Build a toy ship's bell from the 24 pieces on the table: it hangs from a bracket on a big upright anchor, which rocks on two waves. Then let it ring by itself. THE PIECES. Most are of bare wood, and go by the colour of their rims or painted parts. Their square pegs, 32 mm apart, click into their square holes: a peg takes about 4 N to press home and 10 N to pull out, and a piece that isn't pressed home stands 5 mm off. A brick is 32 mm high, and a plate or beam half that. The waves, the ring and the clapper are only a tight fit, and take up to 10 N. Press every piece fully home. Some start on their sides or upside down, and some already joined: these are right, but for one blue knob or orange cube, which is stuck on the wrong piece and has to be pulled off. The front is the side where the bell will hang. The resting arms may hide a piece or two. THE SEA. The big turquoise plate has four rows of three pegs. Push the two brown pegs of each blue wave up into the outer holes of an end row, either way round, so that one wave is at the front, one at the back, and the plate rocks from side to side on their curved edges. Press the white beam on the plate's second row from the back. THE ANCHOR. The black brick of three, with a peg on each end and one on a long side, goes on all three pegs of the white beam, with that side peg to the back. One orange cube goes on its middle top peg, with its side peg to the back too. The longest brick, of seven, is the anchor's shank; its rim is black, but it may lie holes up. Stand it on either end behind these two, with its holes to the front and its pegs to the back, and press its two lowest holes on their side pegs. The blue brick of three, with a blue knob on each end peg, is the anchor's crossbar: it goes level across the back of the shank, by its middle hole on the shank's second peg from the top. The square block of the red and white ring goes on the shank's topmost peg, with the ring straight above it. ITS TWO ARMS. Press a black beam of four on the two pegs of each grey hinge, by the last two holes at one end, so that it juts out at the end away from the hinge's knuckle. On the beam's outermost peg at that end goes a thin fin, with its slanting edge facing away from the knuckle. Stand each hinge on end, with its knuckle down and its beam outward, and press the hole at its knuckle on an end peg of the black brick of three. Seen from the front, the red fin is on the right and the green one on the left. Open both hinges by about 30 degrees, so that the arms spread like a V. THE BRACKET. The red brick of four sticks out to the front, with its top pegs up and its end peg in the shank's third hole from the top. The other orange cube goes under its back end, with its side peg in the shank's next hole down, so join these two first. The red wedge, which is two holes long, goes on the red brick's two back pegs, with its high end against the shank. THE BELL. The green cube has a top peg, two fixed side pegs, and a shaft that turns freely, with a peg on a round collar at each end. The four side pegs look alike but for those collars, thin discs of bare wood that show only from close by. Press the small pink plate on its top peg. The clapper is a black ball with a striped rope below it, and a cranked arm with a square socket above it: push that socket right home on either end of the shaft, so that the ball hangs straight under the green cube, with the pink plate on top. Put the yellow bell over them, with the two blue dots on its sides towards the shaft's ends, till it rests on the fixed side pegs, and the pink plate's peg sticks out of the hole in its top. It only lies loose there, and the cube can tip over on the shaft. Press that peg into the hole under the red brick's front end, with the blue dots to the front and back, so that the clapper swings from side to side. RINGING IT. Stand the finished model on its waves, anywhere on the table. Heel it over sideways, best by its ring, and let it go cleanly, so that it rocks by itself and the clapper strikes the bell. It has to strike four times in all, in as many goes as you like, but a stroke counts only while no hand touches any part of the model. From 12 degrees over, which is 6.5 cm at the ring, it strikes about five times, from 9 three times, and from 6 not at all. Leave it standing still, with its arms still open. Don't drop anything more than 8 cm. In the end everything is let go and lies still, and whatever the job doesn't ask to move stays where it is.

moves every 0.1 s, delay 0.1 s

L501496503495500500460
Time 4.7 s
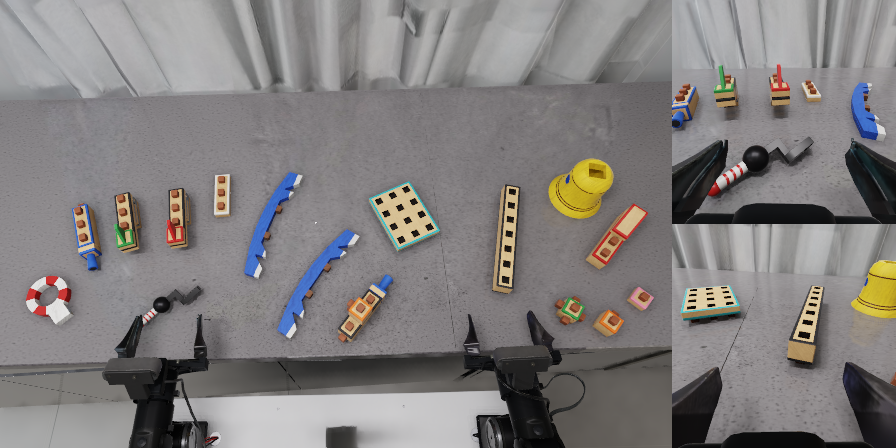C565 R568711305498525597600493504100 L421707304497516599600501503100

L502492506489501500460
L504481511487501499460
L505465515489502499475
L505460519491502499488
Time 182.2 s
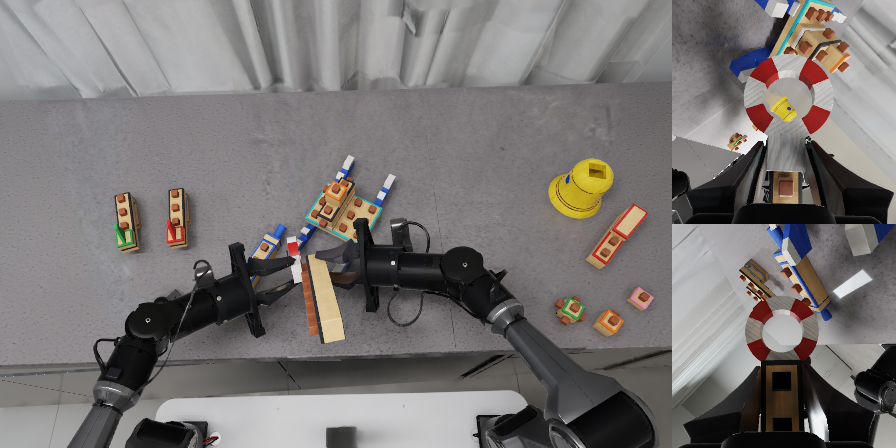C565 R487685320408536517515569429031 L479684317579536550485432572031

hold
hold
R497498495500498501490 L505498497498502498490
R493497489499496502490 L510497493498504497490
R489494481498492503490 L515495489497506495490
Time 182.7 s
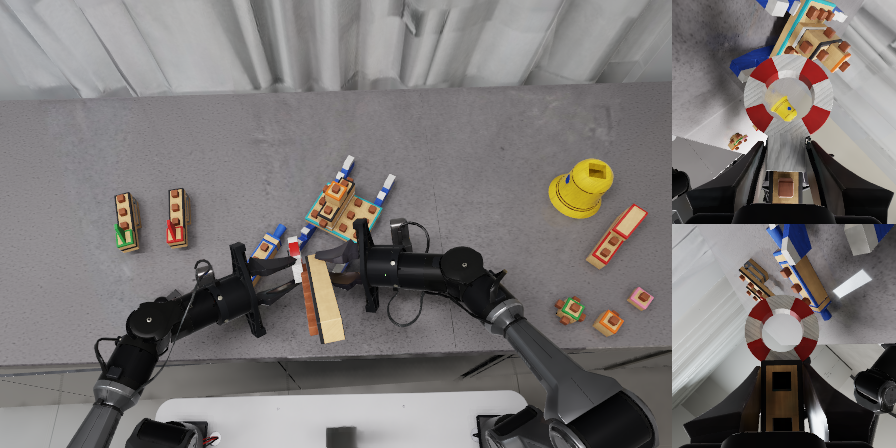C565 R487685319408536516515569429031 L479684318579536550485432572031

R485492475497489504490 L519492485497508494490
R484491471497488505490 L521491483497509494490
R483490470497488505490 L520491482497509494490
R484491471497488505490 L519491482497509495490
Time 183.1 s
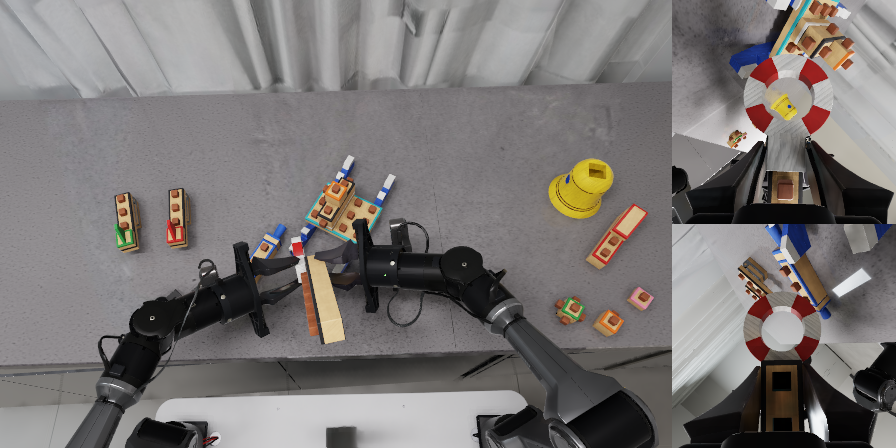C565 R487685319408536516515569429031 L481684318579535549484433573031

R484491471497488505490 L518491482497509495490
R483491470497488505490 L518491481497509494490
R483491470497488505490 L517491481497509494490
R487493477498491504490 L514493485498507496490
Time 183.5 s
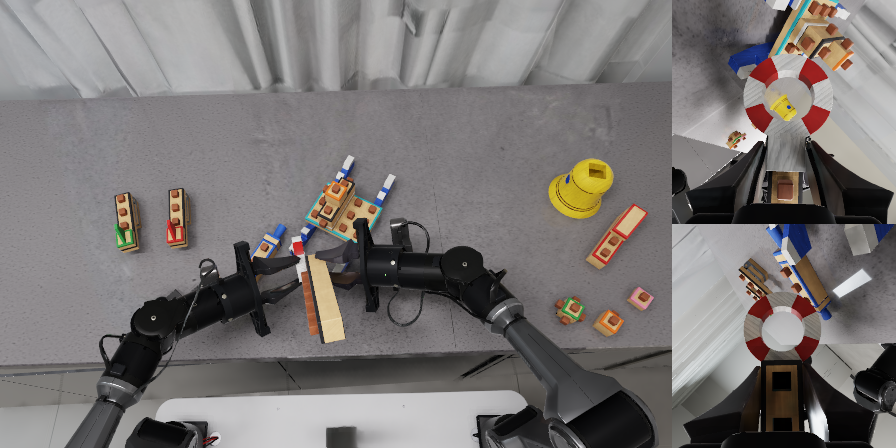C565 R487685320408536516515569429031 L481684318579535550484433573031

R490495483498493503490 L511495488498506497490
R492496487499495502490 L508496491499505498490
R494496489499496502490 L507497492499504498490
R495497492499497502490 L505498493499503498490
R497498494499498501490 L504498495499503499490
R498498496500499501490 L503499496500502499490
R499499498 L501500497500501500490
R501500501500500500490 L500500499
R501500501 L499501499500500500490
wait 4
L500500499500500500520
L500500499500500500520
L500500499500500500516
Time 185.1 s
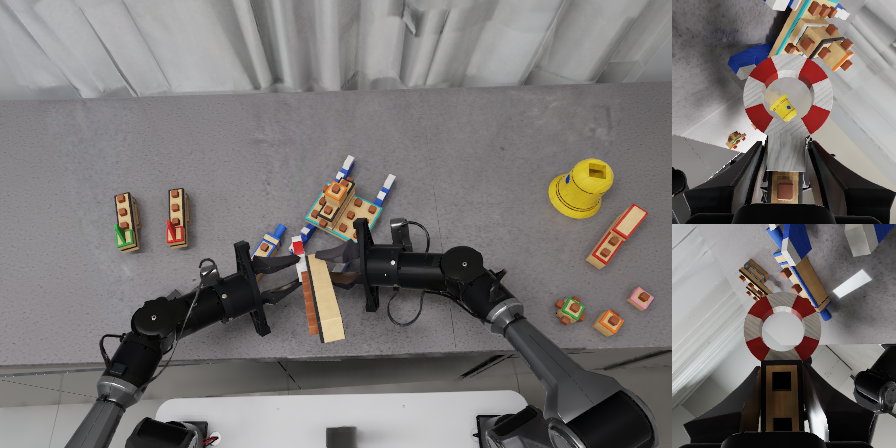C565 R487685320408537516515569429031 L481684318579535550484433573040

hold
hold
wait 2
L489496493
L478491487
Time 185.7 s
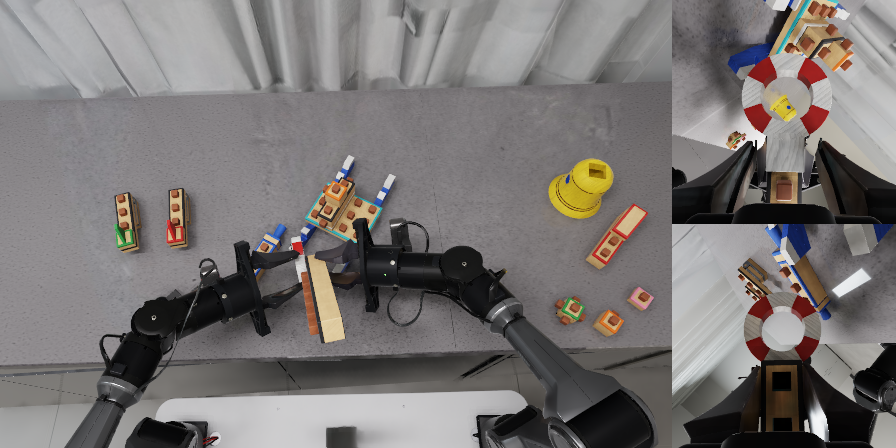C565 R487685319408536516515569429031 L481684318579535550484433573049

L473489484501501502500
L475491484501502503500
L481493490503504507500
L486493496507506510500
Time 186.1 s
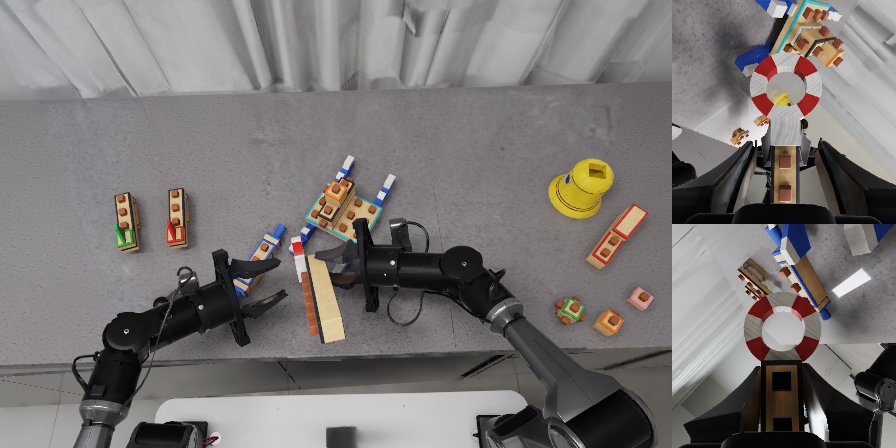C565 R487685319408536516515569429031 L473681313579536550486431571049

L489494501510508513500
L490496503512509515500
L490499506513509516500
L489502508513509516500
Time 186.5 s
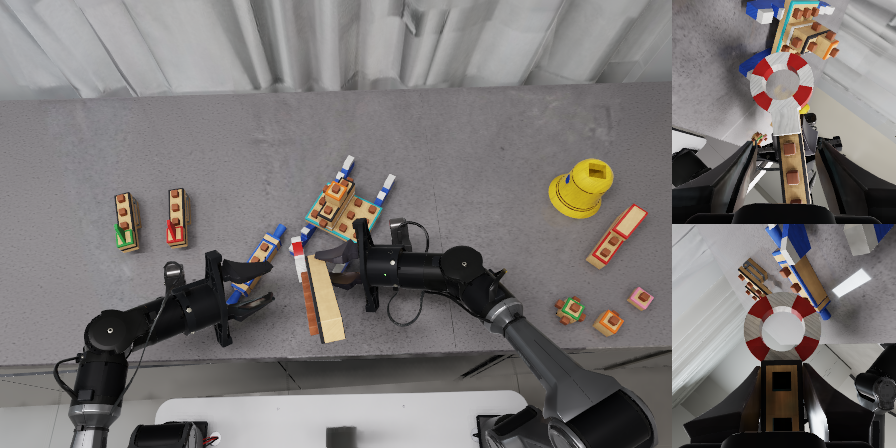C565 R487685319408536516515569429031 L470678310578542546504423563049

L489504509513509517500
L488505511513509517500
L488506511513509517500
L487507511513508517500
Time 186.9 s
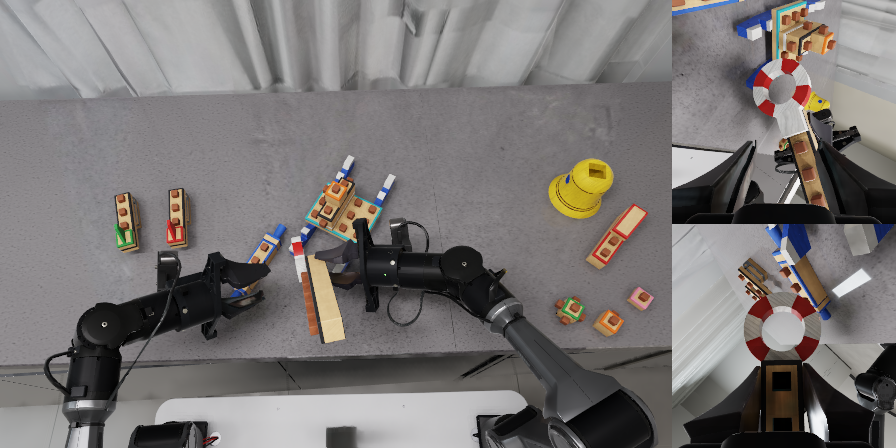C565 R487685319408536516515569429031 L468678310576549543526417549049

L487508511513508516500
L487509512513508517500
L487510512514508517500
L487510513514508517500
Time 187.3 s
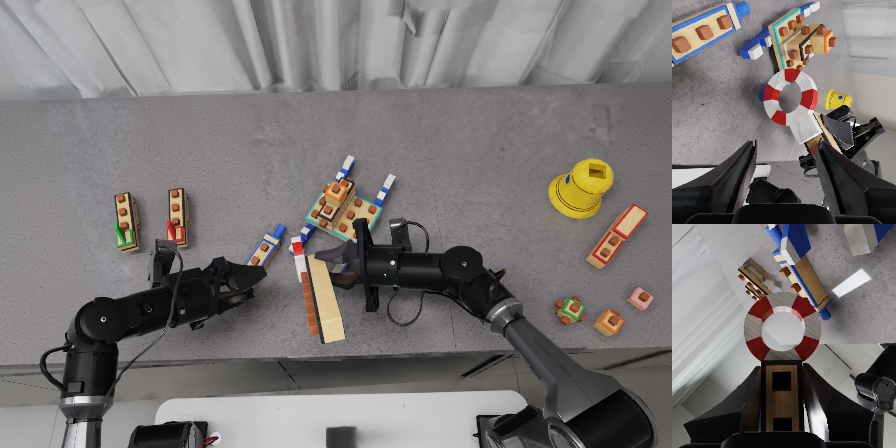C565 R487685319408536516515569429031 L465680311571557542546418533049

L487511513514508517500
L488511514515508517500
L487512515515508517500
L486512516516508518500
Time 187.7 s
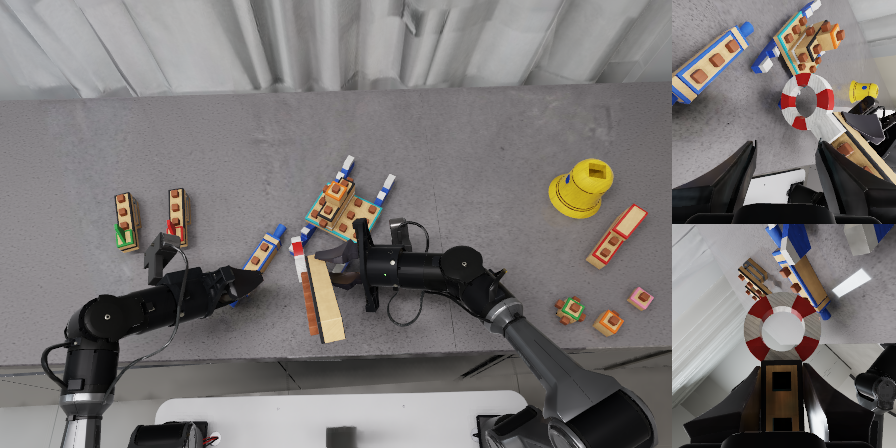C565 R487685319408536516515569429031 L462684311565564542564424516049

L486514516516508518500
L486515516516508518500
L485517515516507518500
L485517515516507518500
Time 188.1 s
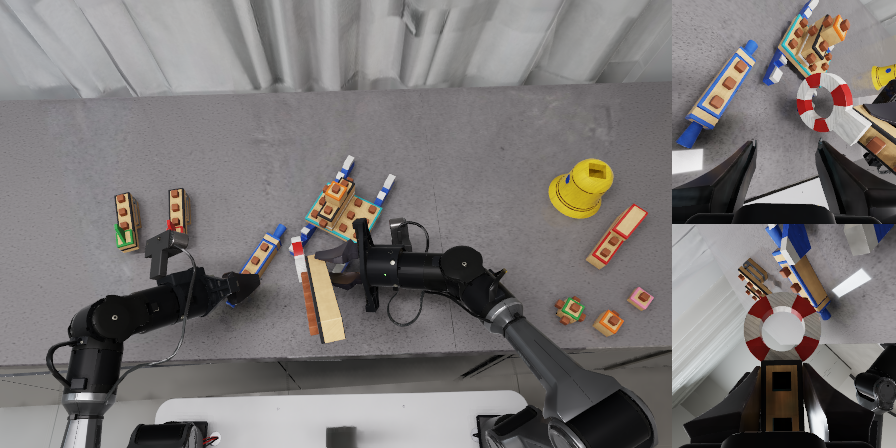C565 R487685319408536516515569429031 L459688312559568543577436497049

L485517514517507518500
L485516514517508519500
L484517515518508519500
L483517515518508519500
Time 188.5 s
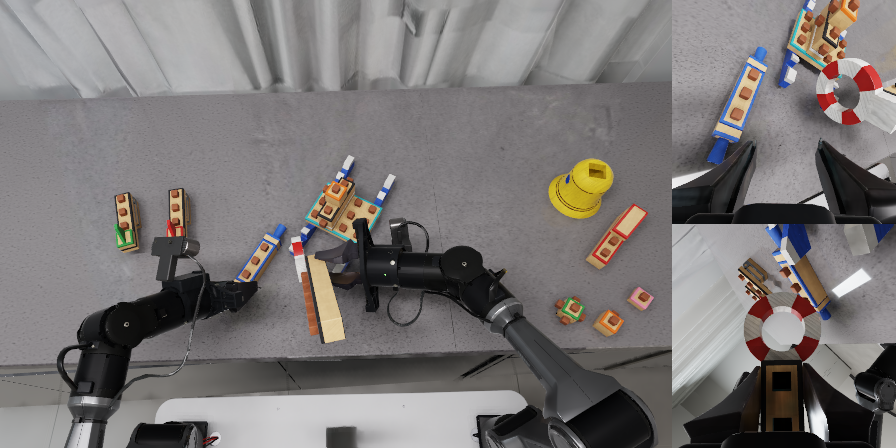C565 R487685319408536516515569429031 L456694313552572546585452479049

L483518516519508519500
L483518516519508519500
L483519516519507519500
L484518516518506518500
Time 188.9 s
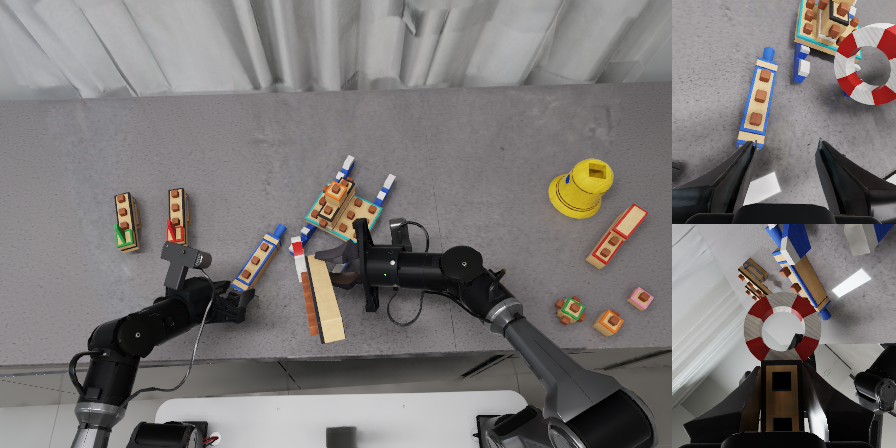C565 R487685319408536516515569429031 L453701314545573551588472462049

L486513516515504515500
L488509517513503512500
L490507517511501509500
L491506517509500508500
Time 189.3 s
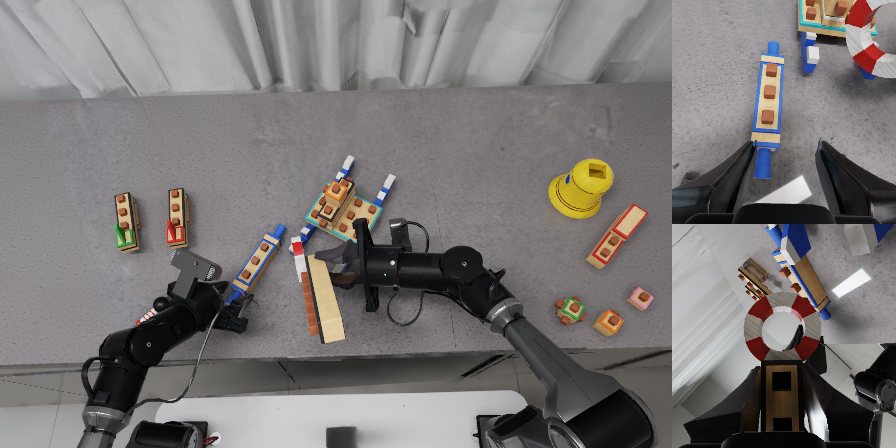C565 R487685319408536516515569429031 L451707315540573555587487453049

L492506516508500507500
L492506516508499506500
L491508516508500507500
L492508516507499506500
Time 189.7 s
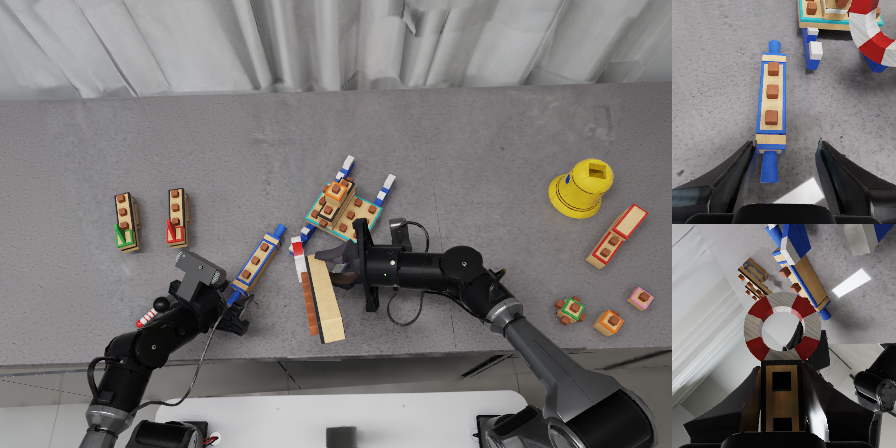C565 R487685319408536516515569429031 L451709316539572557586493450049

L493504516506499505500
L493501514505498504500
L493499513505498503500
L493499513505497503500
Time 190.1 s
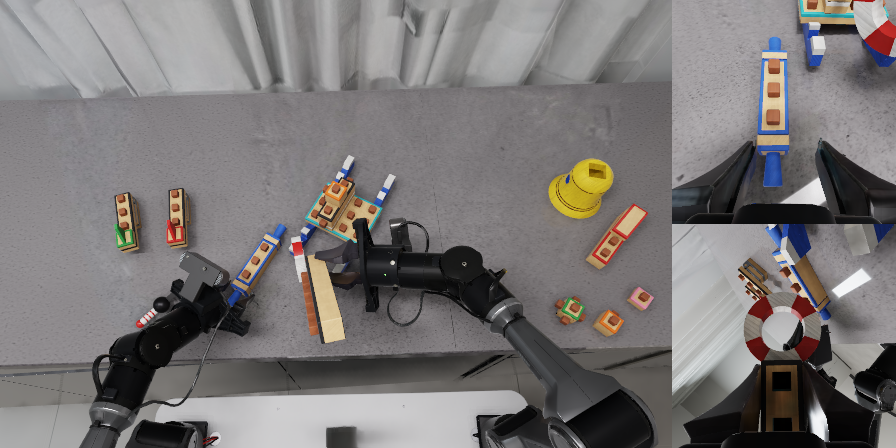C565 R487685319408536516515569429031 L451711316538572557586495449049

L493499513505497503500
L492499513505497503500
L493499510504498503500
L494499506503499503500
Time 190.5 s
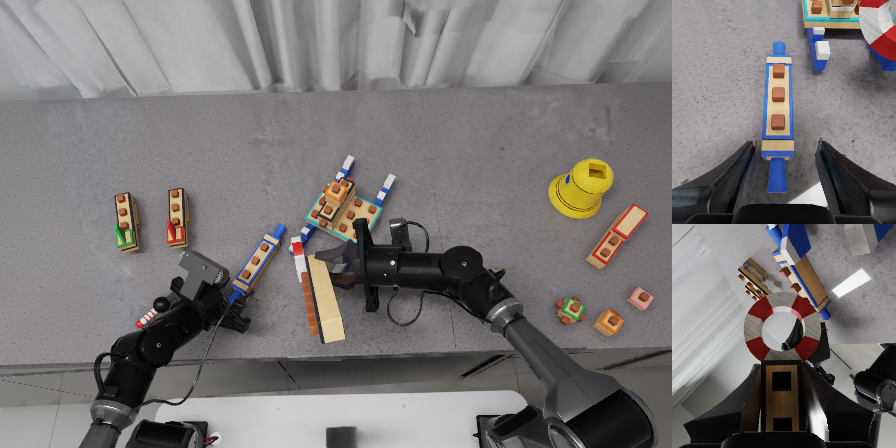C565 R487685319408536516515569429031 L450711318537571560587497450049

L496499504
L497500502
hold
hold
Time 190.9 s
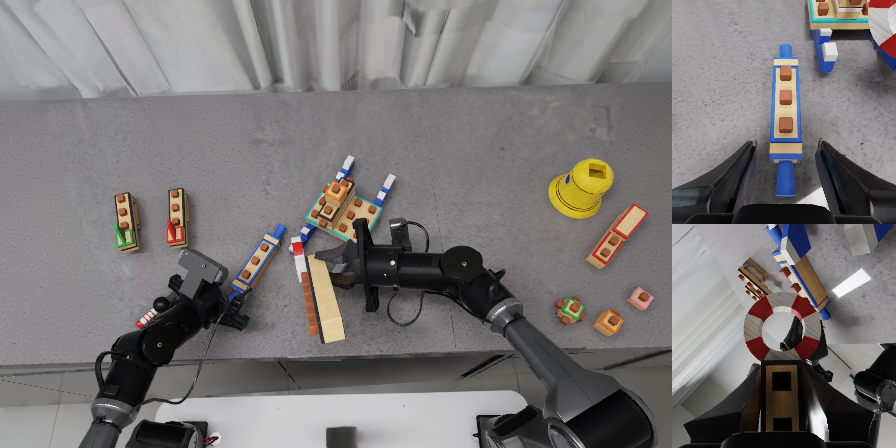C565 R487685319408536516515569429031 L449711319535571561587500450049

hold
L503506506
L506510510
L506510509
L508508508
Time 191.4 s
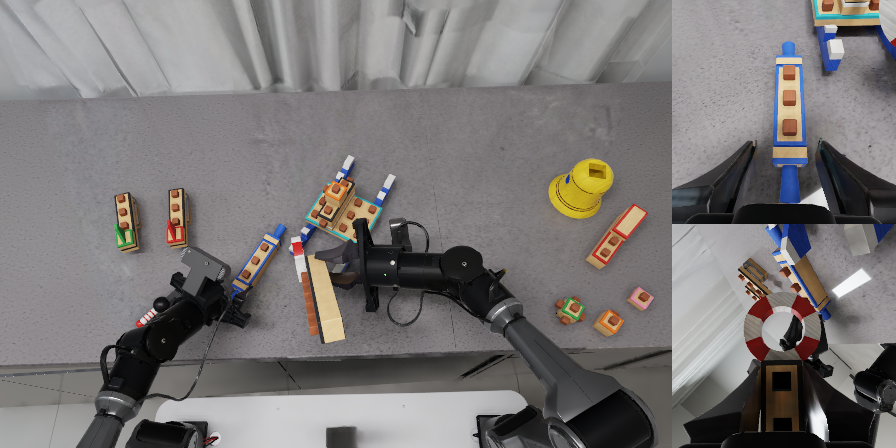C565 R487685319408536516515569429031 L449713321534571561587501450049

L508507508
L508507507
L507506506
L506504504
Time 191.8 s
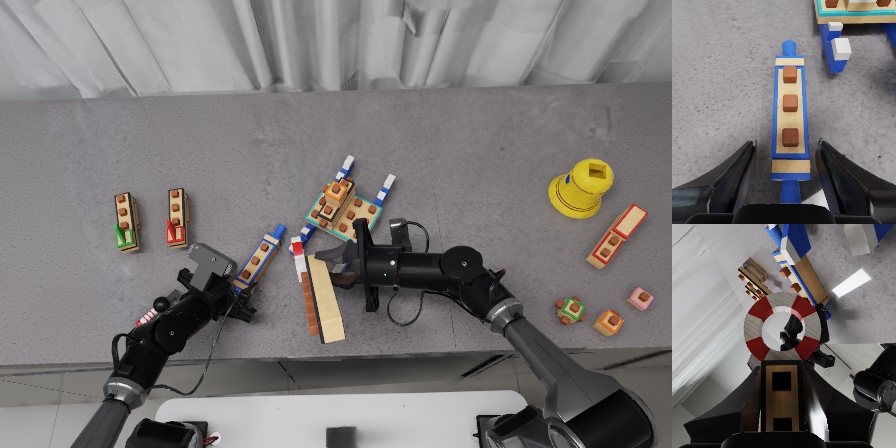C565 R487685319408536516515569429031 L451716324534571561587501451049

L505503503
L506503503
L506503503
L505502502
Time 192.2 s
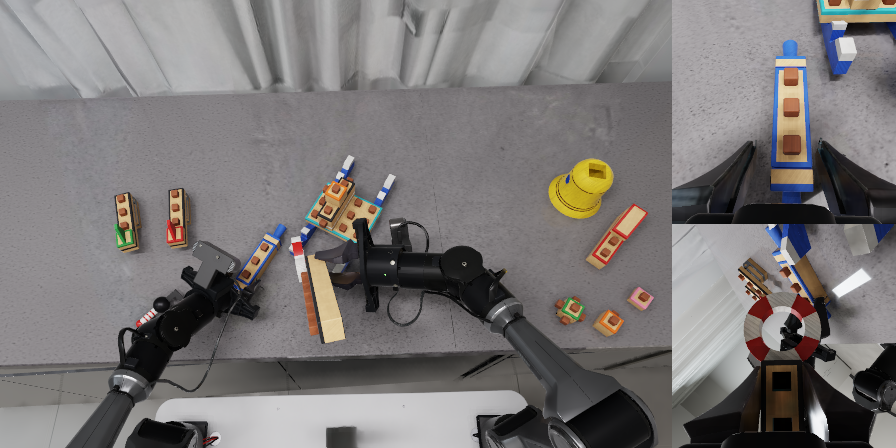C565 R487685319408536516515569429031 L452718326534571561587501451049

L505501501
L504500500
L504499499
L504499498
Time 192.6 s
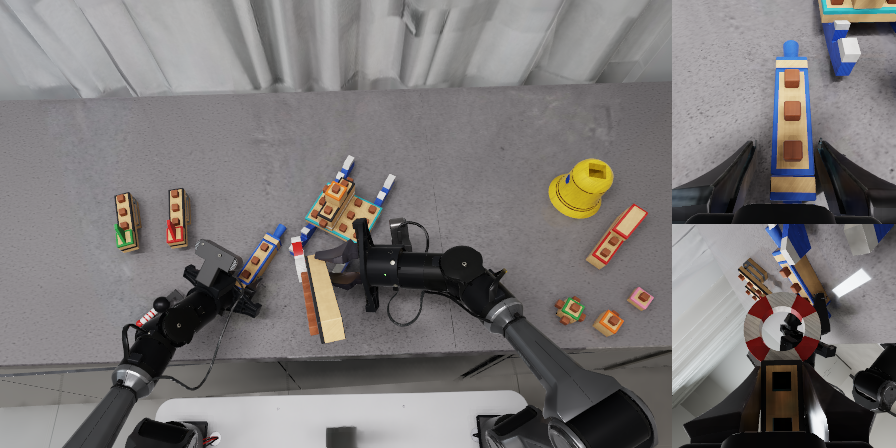C565 R487685319408536516515569429031 L452719327534571562587501451049

L503499498
L503498497500500499460
L503498497500500499460
L503498498500500499465
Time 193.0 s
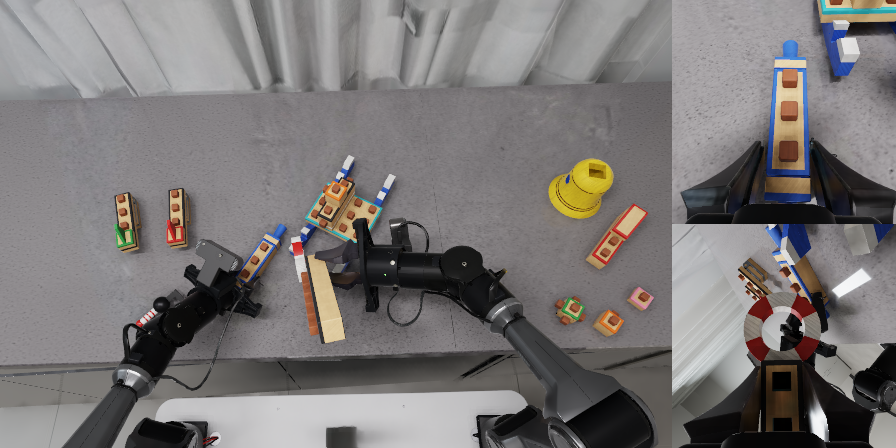C565 R487685319408536516515569429031 L452719327534571562587501451034

L502498498500501500470
L501499498500501500470
L501499499500500500470
L501499499
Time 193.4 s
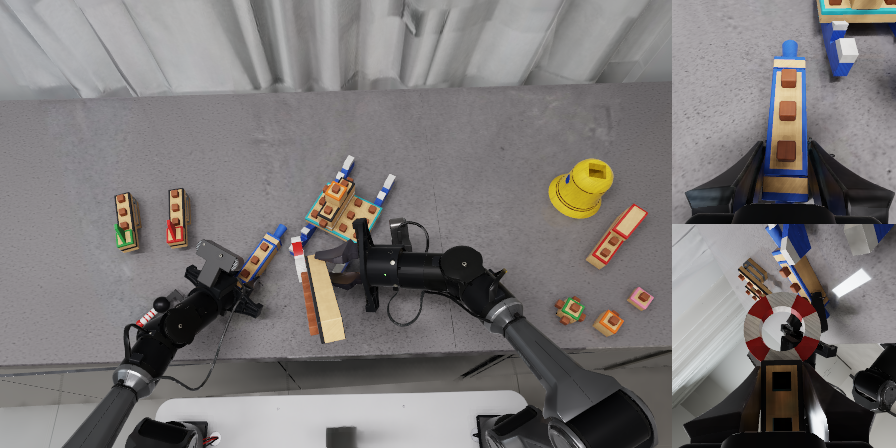C565 R487685319408536516515569429031 L453719327534571562587501451032

hold
hold
hold
hold
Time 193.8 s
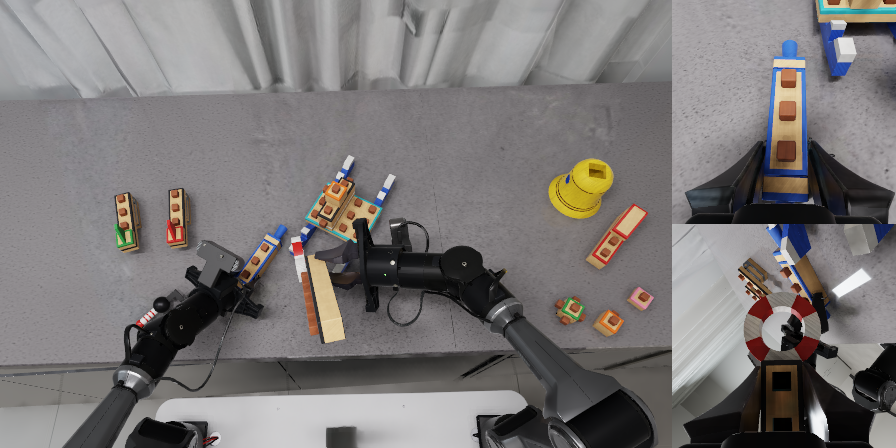C565 R487685319408536516515569429031 L453719326534571561587500451032

R507499501505501498490 L501487500500500499490
R513499502509501497490 L503475500
R517499503512501495490 L507462500496498495490
R519502503513501494490 L509455501493495493490
R514504502509500495490 L507467501494495494490
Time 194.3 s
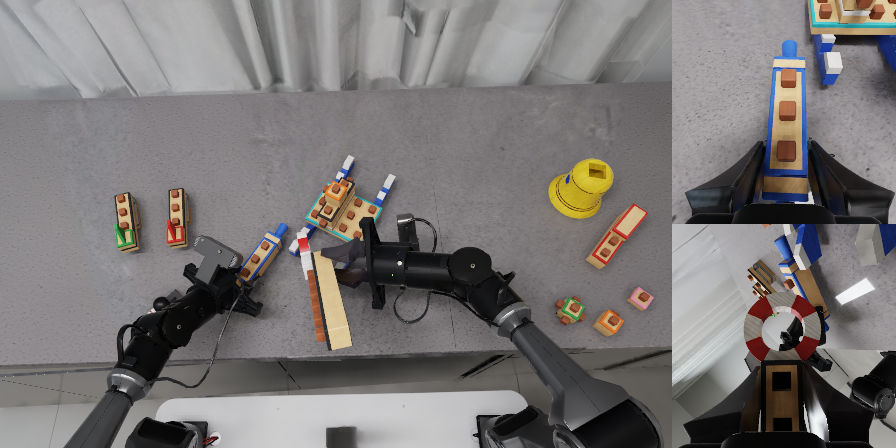C565 R490683320409536520516575436031 L454712325536573559587496451032

R514504502509500495490 L508470500491493493490
R515504502510500495490 L511469499488492491490
R518504502512501494490 L515465499485490488490
R520504502513501494490 L517468499483489487490
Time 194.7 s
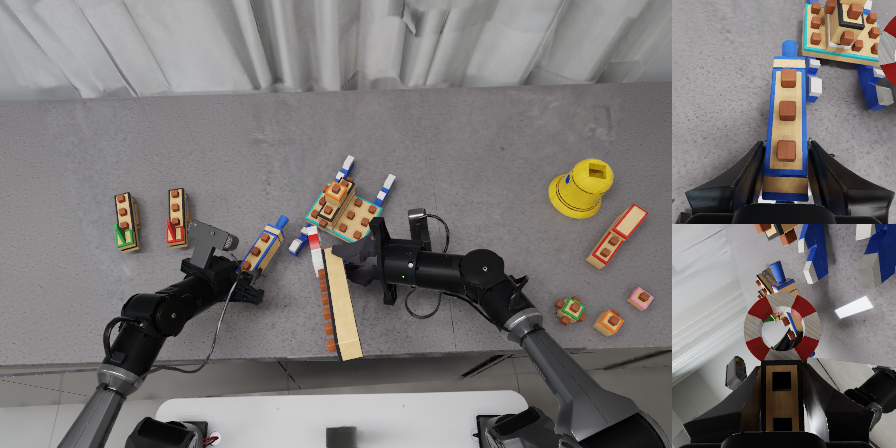C565 R495682321410537524519582445031 L457702324538576553590484459032

R520505502513501494490 L518473498482489487490
R520505503513500493490 L518475497482489487490
R520505503513500493490 L519476497482489486490
R520505503513500493490 L520477497481490486490
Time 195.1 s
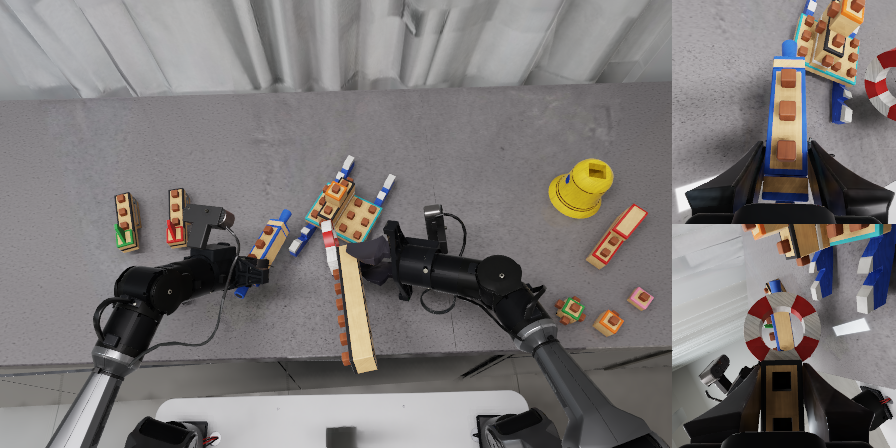C565 R501681322412537530523588459031 L462693323542580543591466476032

R519506503513501494490 L522478496481490485490
R519506503512501494490 L522479496481490484490
R519506504512501494490 L522480495481489484490
R519504504512501495490 L522481495481489484490
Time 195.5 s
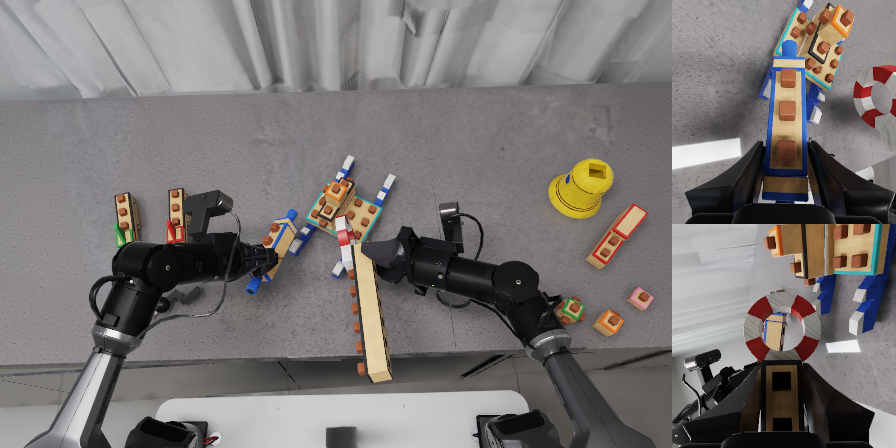C565 R507681323414536536529592475031 L468686322548581532587451494032

R519505504512501495490 L522482495482489483490
R519504504511501495490 L523483495482488482490
R519504505511501495490 L523484494483488482490
R519503505511501496490 L524484494483488481490
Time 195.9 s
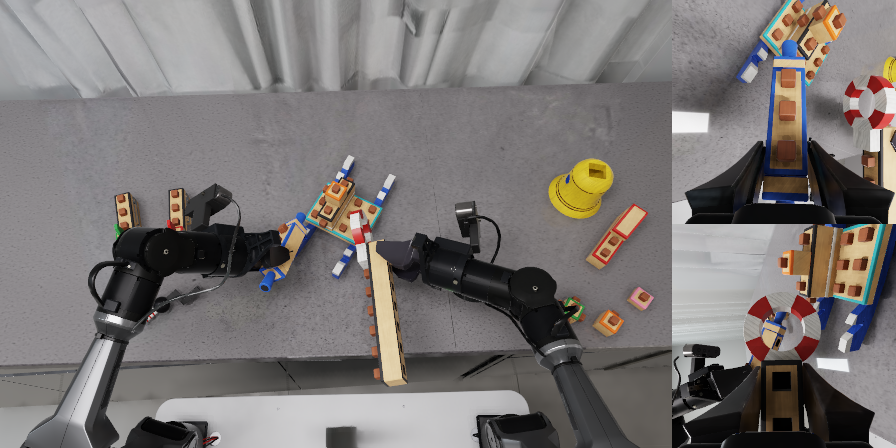C565 R514680324416535541534593490031 L474682321557579525578439515032

R519504505511501496490 L524485494482489481490
R518504505511501496490 L524486494481489481490
R518504505511501497490 L523487494480490482490
R518504505511501497490 L523488494480491482490
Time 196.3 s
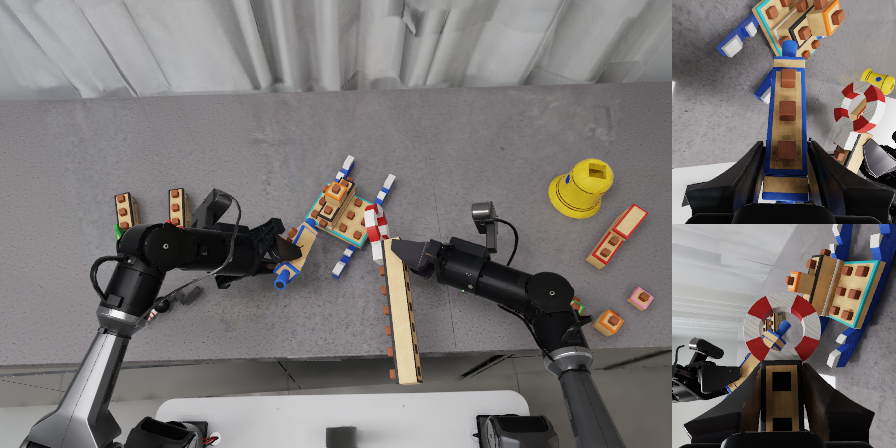C565 R520679325418533547540591505031 L479679320566573521564432537032

R517503505510501497490 L523490493479492482490
R516503505510501498490 L524491492478492482490
R512504504507501499490 L524493492477493482490
R509505504506501500490 L523495492476493482490
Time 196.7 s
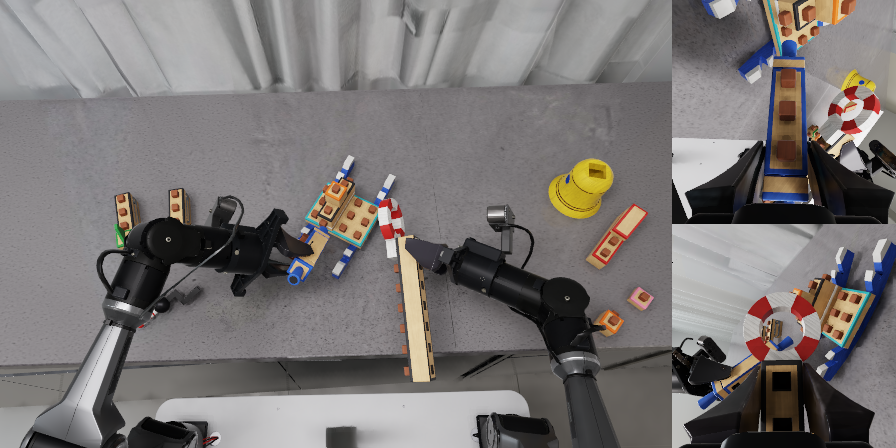C565 R525679326420530552545587519031 L485677319574566515549433556032

R502507504 L523496492476493482490
R498508504 L524495492477493482490
R494509504498501503490 L524496493477492481490
R493510505497501503490 L524496493477491480490
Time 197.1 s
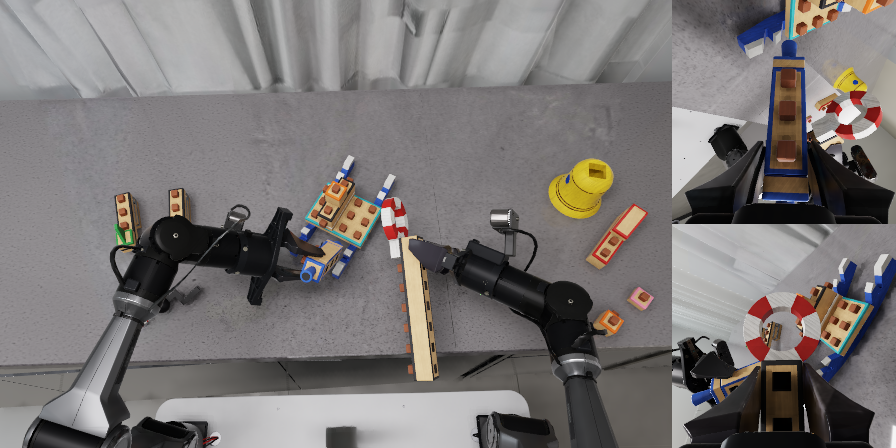C565 R526679326420528553546585526031 L490679318581558509534441573032

R495510505496501503490 L525498491477491480490
R498509505496502503490 L525498490477491480490
R500509505496502503490 L525500490477492480490
R501509505495502503490 L525501491477492479490
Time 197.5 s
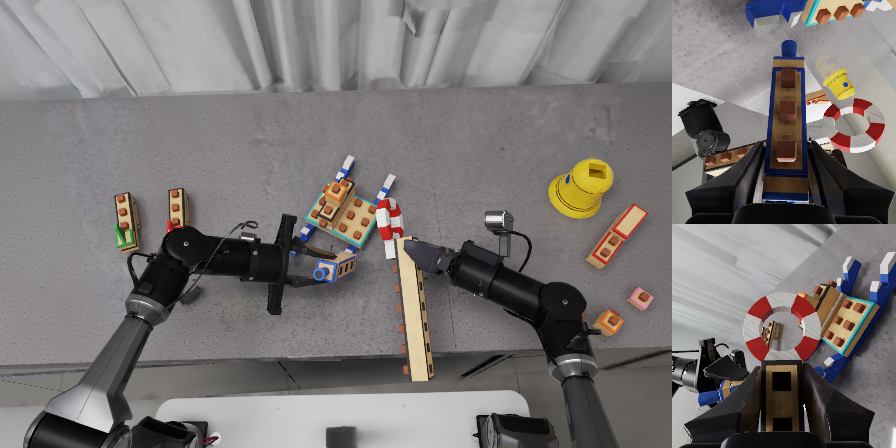C565 R524679326420527553546585527031 L495683317588547509516453587032

R500508504495501503490 L524503491478492479490
R500508504495501503490 L523504491480493481490
R500507504496501502490 L518499492485496484490
R500506503497501502490 L518492492488498486490
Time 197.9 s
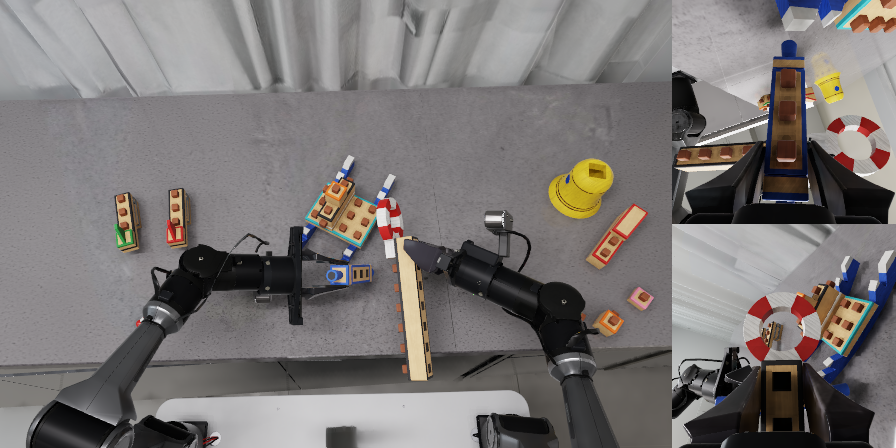C565 R524680326420527553545585525031 L501689317592537513500468595032

R500503501 L518486491491499488490
L518484490492501489490
L516483490493502490490
L514481490494503490490
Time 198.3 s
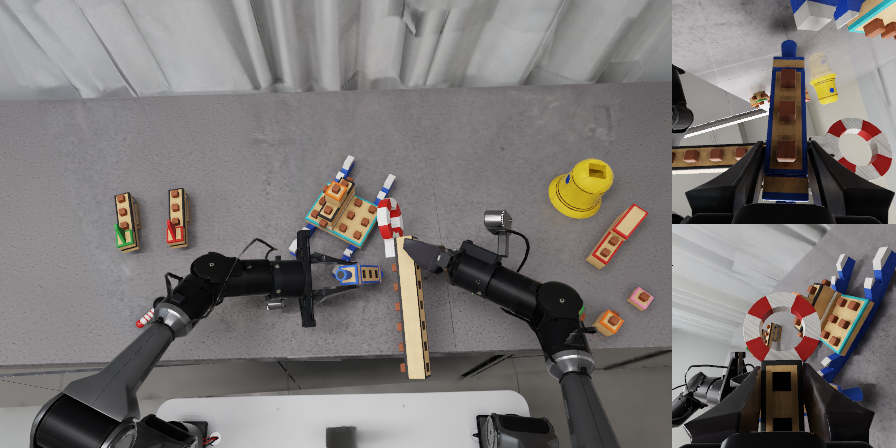C565 R525681327420527554545587523031 L505691317593535516494473596032

L514479489494503491490
L515477489495503491490
L515475490495503490490
L512477490496503490490
